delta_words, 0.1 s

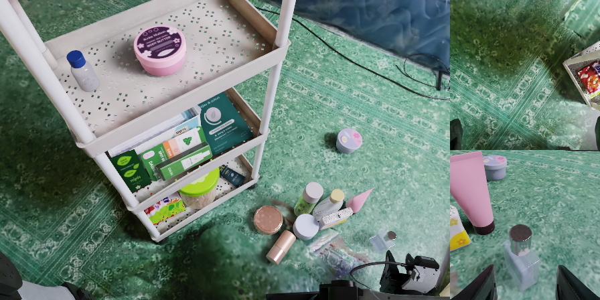R 427 833 168, 16 32 93, 99 -1 -17, 44. L -442 456 285, -1 89 46, 100 -2 6, 98. Camera 945, 0 87 49, 100 0 0

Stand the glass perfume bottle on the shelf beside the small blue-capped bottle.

R left 6 up 3 away 4 tipaway 2 tipleft 1 open 1 L right 0 open 1
